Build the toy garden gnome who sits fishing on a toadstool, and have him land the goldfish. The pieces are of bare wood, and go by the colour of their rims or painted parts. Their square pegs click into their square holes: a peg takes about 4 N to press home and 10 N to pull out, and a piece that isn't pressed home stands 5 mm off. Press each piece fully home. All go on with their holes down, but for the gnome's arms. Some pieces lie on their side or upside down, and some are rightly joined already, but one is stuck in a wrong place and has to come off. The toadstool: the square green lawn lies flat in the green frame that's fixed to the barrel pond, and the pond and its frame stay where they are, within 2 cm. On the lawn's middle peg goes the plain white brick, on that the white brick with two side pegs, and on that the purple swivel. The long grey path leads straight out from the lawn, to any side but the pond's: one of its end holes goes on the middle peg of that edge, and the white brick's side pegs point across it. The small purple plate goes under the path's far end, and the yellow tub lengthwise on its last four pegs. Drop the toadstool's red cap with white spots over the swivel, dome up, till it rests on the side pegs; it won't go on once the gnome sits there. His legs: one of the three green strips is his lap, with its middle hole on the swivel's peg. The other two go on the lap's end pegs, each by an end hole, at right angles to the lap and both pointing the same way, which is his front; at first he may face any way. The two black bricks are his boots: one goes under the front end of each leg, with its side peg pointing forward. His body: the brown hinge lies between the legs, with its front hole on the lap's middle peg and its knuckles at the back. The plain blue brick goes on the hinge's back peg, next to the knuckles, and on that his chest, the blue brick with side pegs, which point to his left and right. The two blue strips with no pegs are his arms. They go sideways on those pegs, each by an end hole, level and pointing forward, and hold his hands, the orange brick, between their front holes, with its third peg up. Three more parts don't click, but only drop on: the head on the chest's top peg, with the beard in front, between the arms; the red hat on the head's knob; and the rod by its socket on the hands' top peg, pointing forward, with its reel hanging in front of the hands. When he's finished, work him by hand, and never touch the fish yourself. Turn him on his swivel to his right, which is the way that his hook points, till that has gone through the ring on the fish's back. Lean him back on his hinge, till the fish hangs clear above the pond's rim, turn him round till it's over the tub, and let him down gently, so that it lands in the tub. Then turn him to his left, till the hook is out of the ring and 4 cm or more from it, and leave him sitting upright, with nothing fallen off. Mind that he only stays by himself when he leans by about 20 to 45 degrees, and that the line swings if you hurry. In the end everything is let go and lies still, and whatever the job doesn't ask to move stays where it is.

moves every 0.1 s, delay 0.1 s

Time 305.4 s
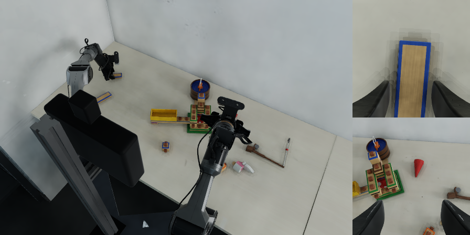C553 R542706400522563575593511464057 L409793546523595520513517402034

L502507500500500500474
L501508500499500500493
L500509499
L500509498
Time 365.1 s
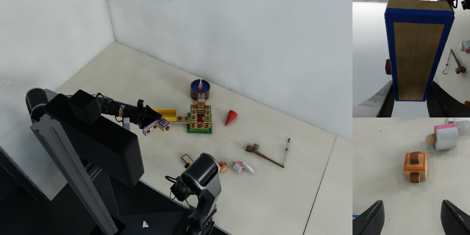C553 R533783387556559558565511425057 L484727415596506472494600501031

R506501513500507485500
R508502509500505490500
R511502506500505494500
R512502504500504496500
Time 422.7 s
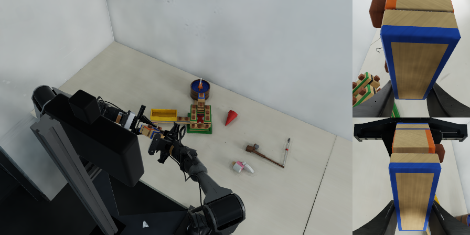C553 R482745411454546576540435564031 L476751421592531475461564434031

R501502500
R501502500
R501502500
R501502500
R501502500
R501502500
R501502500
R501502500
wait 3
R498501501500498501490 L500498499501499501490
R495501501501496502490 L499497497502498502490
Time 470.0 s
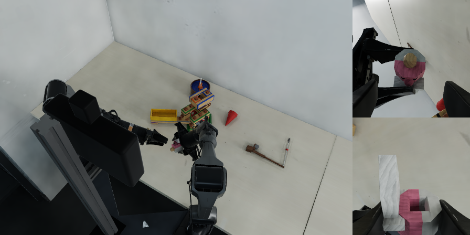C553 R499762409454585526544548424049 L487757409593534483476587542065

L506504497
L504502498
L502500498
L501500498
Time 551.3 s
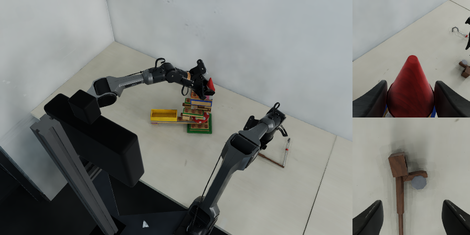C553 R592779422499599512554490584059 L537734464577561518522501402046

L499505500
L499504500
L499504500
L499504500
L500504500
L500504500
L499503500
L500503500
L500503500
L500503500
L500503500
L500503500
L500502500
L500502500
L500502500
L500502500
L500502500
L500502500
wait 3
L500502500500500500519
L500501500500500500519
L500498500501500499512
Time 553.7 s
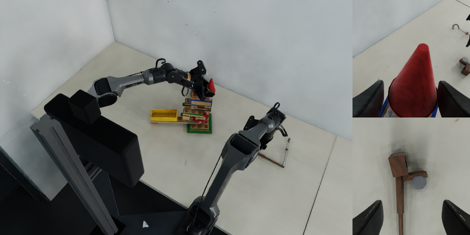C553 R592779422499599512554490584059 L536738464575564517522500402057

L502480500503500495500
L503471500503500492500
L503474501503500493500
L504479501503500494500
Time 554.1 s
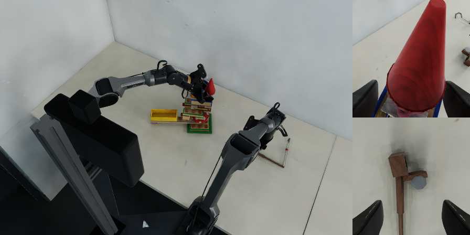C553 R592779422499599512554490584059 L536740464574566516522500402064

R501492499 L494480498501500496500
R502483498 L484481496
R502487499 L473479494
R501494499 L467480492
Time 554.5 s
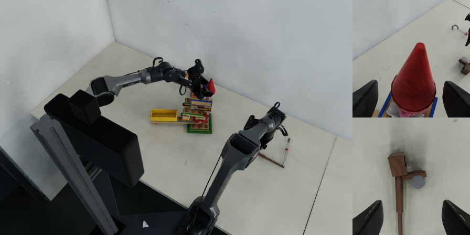C553 R592778422499599512554490584059 L534732463577561518522501402064

R500500499500500500500 L465483492
R500502499 L462487492498499503500
R500503500 L460489492498498503500
R500504500 L460491493497498503500
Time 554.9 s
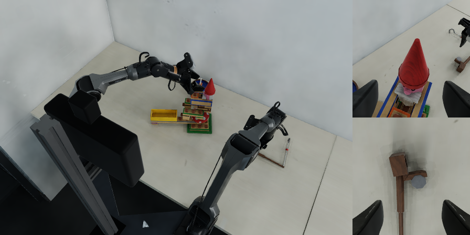C553 R592778422498599512554491584059 L523722461578559519523502403064

R500503501 L458492495497497502500
R500503501 L457493497497497502500
L457494496497496502500
L457496496497495502500
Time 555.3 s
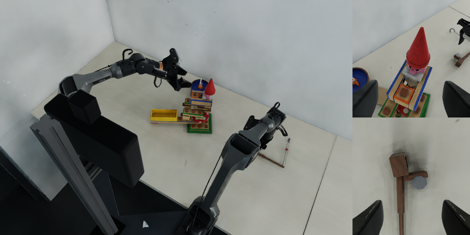C553 R592779422499599512554491584059 L509715461578558522526502403064

L456498496497495501500
L455500498496494501500
L454503500497493501500
L455504499496492500500
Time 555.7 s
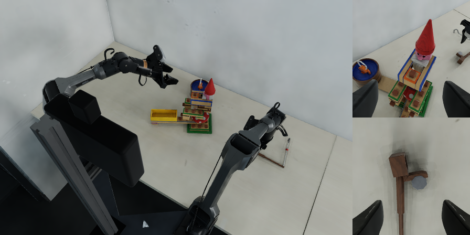C553 R592779422499599512554491584059 L495710460578556527532501405064

L455505498496492500500
L455507499496491499500
L456509499496490499500
L460510499496491499500
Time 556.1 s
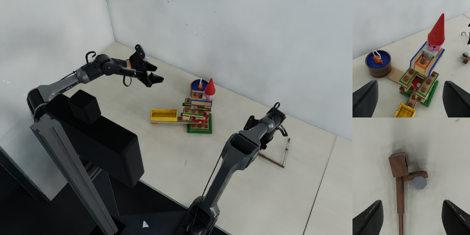C553 R592779422499599512554491584059 L480708460578553534541499409064

L471510500496493500500
L476511501497494500500
L479512500497494500500
L481512499497494500500
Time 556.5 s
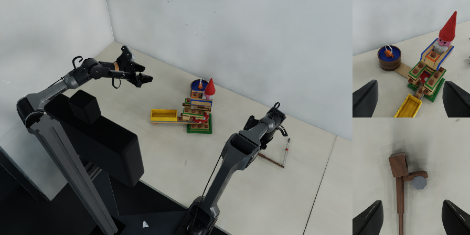C553 R592779422499599512554491584059 L469708460576551540548497412064

L484511500497495500500
L487509502497495500500
L489509502498496500500
L490509501498496500500
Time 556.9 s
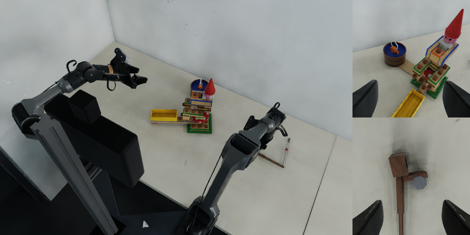C553 R592779422499599512554491584059 L464709460575550543553495415064

L491509501498497500500
L491509502498497500500
L493508502498497500500
L496508501
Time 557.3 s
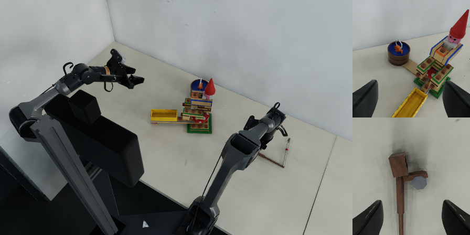C553 R592779422499599512554491584059 L461709460574549546556494417064

L499507500
L500507500
L501507500
L500508501
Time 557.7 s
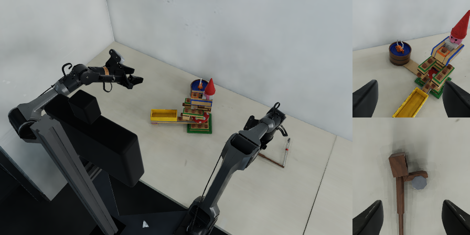C553 R592779422499599512554491584059 L460709460574549547556494418064

L500508501
L501506501
L501504500
L501502500
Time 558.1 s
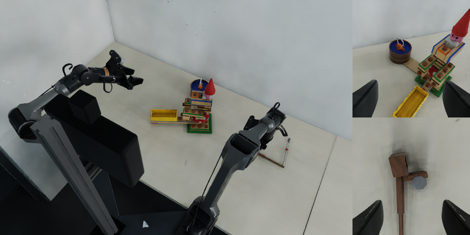C553 R592779422499599512554491584059 L460710460573550546557493418064

L501502500
hold
hold
R500508500
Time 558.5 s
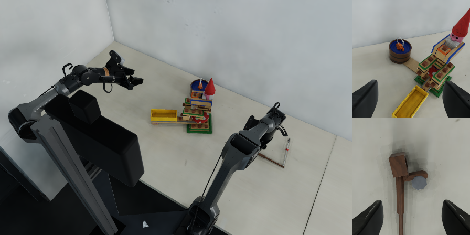C553 R592779422499599512554491584059 L460711460573550546557493418064

R499517501
R499523502
R499526503
R500523504
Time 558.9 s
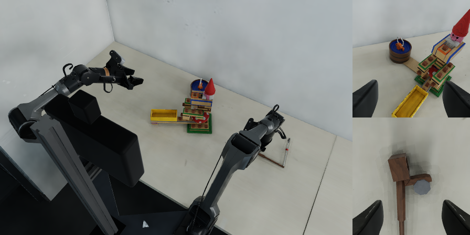C553 R592785422499599511554491584059 L460711460573550546557493418064

R500520504
R500518504
R500517504
R499513503
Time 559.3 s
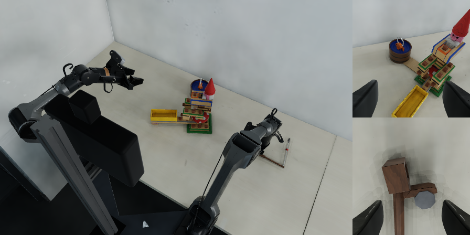C553 R592792423499599511553491584059 L460711460573550546557493418064

R499508502
R499503502500501501460
R499500502501501501460
R499499502501501501460
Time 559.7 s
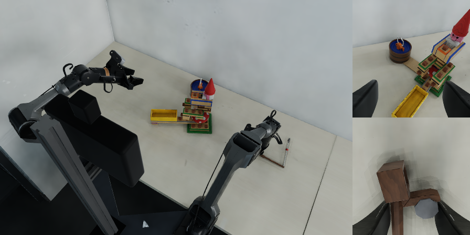C553 R592795423499599511553492584043 L460711460573550546557493418064

R500499502501501501460
R499499502501501501460
R499499502501501501460
R500494502
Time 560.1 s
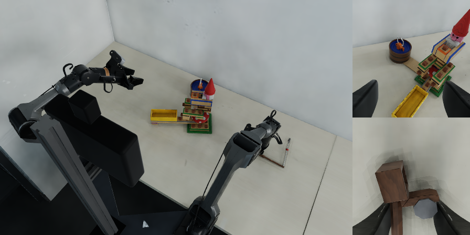C553 R592795423499599511553491584042 L460711460573550546557493418064

R500489502
R500480501
R500471499
R501475499
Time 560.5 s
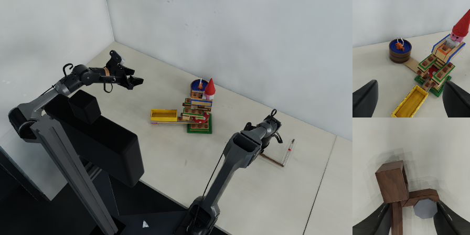C553 R592793424498599512554492584042 L460711460573550546557493418064

R502481499
R502489498
R501492498
R502492498
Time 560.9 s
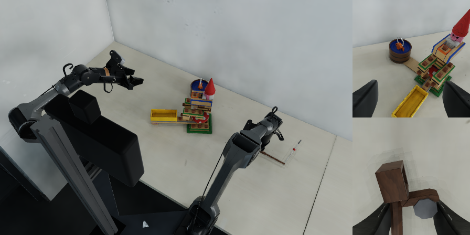C553 R591789424497599512553491584042 L460711460573550546557493418064

R502492498
R502493498
R502495499
R502497499
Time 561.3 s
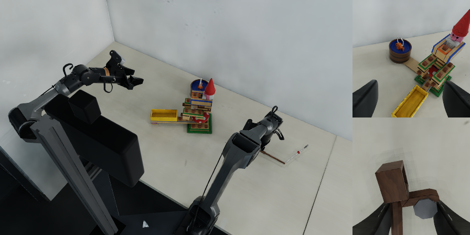C553 R591788424497599512553491584042 L460711460573550546557493418064

R502499499
hold
hold
hold
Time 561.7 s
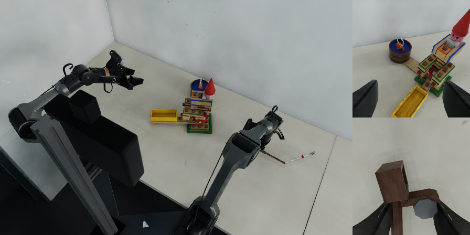C553 R591787424498599512554491584042 L460711460573550546557493418064

hold
hold
hold
hold
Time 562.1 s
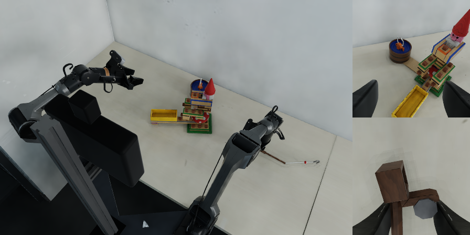C553 R592787424498599512554491584042 L460711460573550546557493418064

hold
hold
hold
hold
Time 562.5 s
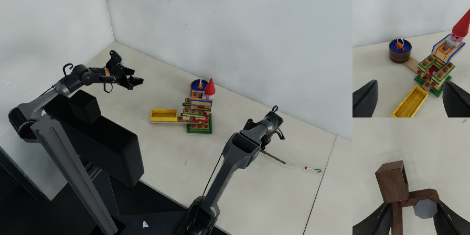C553 R592787424498599512554491584042 L460711460573550546557493418064

hold
hold
hold
hold
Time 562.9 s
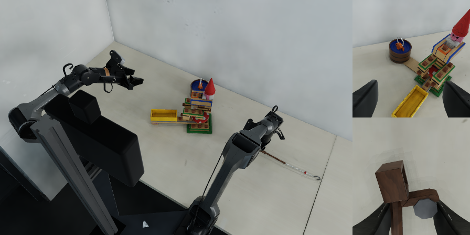C553 R592787424498599512554491584042 L460711460573550546557493418064

hold
hold
R488482499502502500490
R477463497504505500490
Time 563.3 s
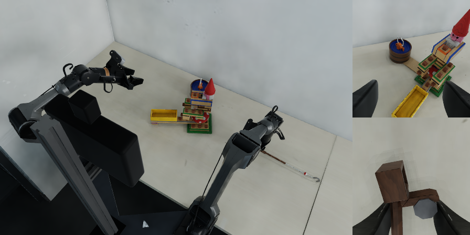C553 R592787424498599512554491584042 L460711460573550546557493418064

R462452498508509500490
R452452501511512501490
R445456505514514502490
R445459508517516503490
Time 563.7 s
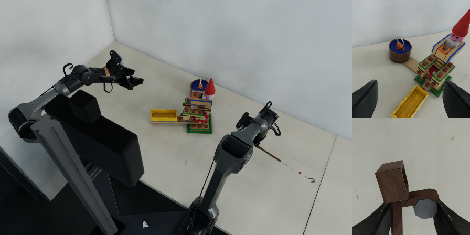C553 R581771421501598520562484577042 L460711460573550546557493418064

R449462510519517504490
R452463511520518505490
R455466512520517506490
R457469512520517507490
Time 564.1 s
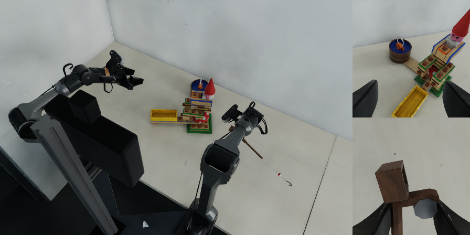C553 R565757423504593538576473560042 L460711460573550546557493418064

R459470512520516509490
R461471511520516510490
R463471510520515512490
R465472510520515513490
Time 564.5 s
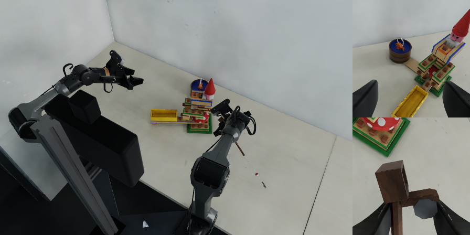C553 R552747425505583555587469539042 L460711460573550546557493418064

R467473510520515514490
R469475511519514515490
R471476512518513517490
R472477512517513518490
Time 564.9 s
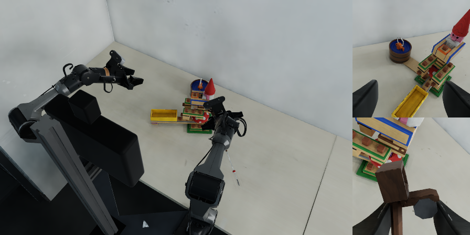C553 R541738427504571570595477519042 L460711460573550546557493418064

R473479511516512519490
R475481510515512520490
R477483510514512520490
R478484511513512521490
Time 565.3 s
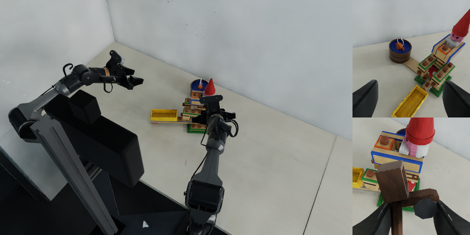C553 R533732430500560580600494504042 L460711460573550546557493418064

R479485511513511522490
R480485511512511522490
R481486511512510522490
R483486510511511523490
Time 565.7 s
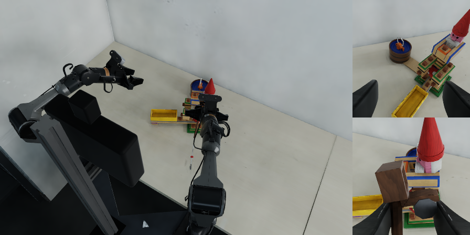C553 R525728433498549587598518492042 L460711460573550546557493418064

R485488510510510522490
R485489510509510523490
R486491510509509522490
R487492510509509523490
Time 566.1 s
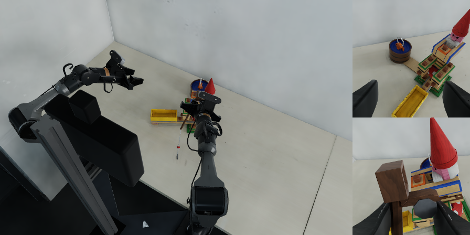C553 R520724436496540592589543485042 L460711460573550546557493418064

R488496512507510523490
R489500514506510523490
R490504516505510523490
R490506516505510523490
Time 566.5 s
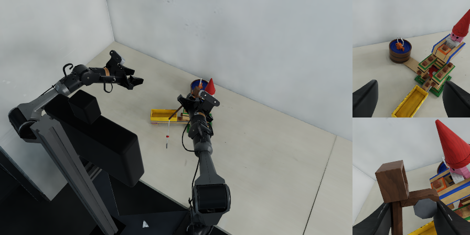C553 R515721439496531595574565482042 L460711460573550546557493418064

R491506516505509523490
R491506517505509522490
R491504517506509521490
R491502518506509521490
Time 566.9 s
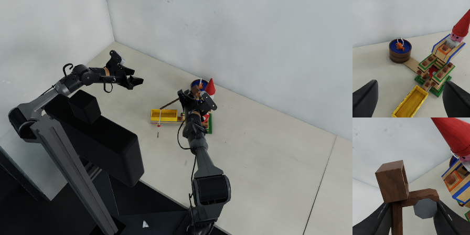C553 R512722444499526597552583479042 L460711460573550546557493418064

R492500519507509522490
R492500520508509523490
R492501521509509523490
R492502521509509522490
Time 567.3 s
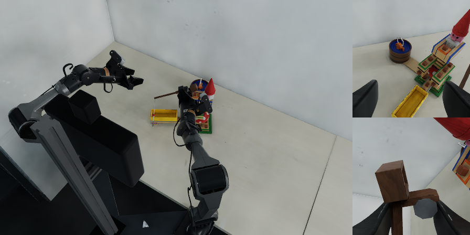C553 R509723449502520598527594480042 L460711460573550546557493418064

R492504523510509521490
R492506524511509521490
R493512528512509521490
R494517530512508520490
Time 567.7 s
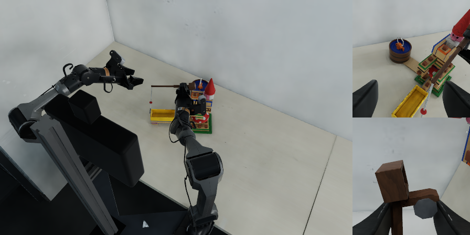C553 R506725457508512599501599488042 L460711460573550546557493418064

R496513521510505513490
R499513516508503508490
R502513512507502504490
R503513511506502502490
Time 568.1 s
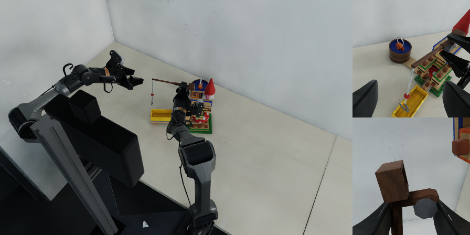C553 R505731464513506599484599496042 L460711460573550546557493418064

R504513509505502501490
R505511507504501501490
R504509505504501500490
R503508504503501500490
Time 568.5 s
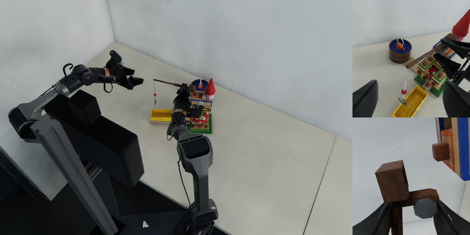C553 R506736466514503599480598500042 L460711460573550546557493418064

R503507503
R504508502
R505508501
R505509500
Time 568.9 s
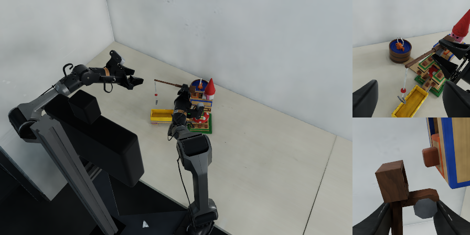C553 R507737467514502599479598501042 L460711460573550546557493418064

R504508499
R502506499
R502504499
R501504499
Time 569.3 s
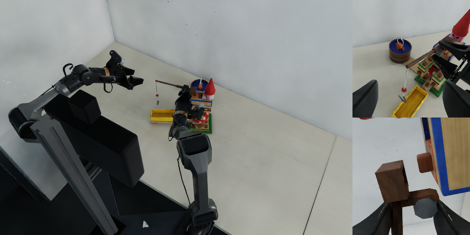C553 R508739467514502599479598501042 L460711460573550546557493418064

R501504499
R501504499
R501503499
hold
hold
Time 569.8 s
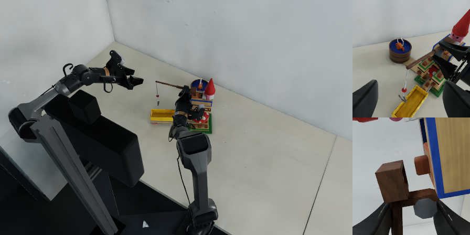C553 R508739467515501599480598502042 L460711460573550546557493418064

hold
hold
R503502501
R505504501
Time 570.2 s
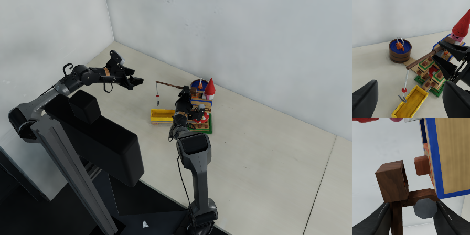C553 R508740467515501599480598502042 L460711460573550546557493418064

R506504501
R505503501
R504502500
R503503500
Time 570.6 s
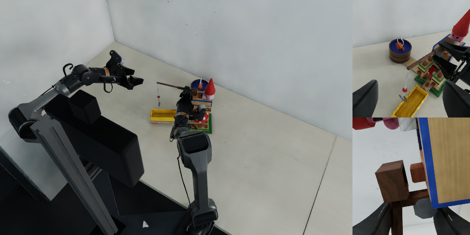C553 R509741467514501599481598502042 L460711460573550546557493418064

R502504500
R502504500
R501504500
R501504500
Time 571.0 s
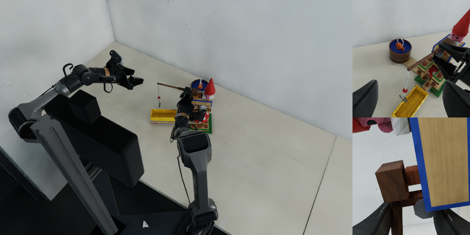C553 R510742467514501599482598502042 L460711460573550546557493418064

R501504500
R501503500
R501502500
R501502500
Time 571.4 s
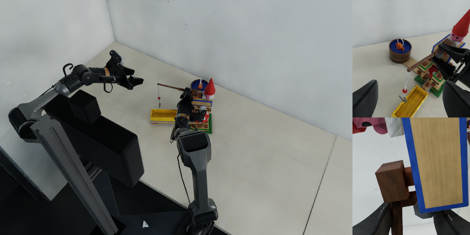C553 R510743467514500599482598502042 L460711460573550546557493418064

R501502500
R501502500
R501502500
hold
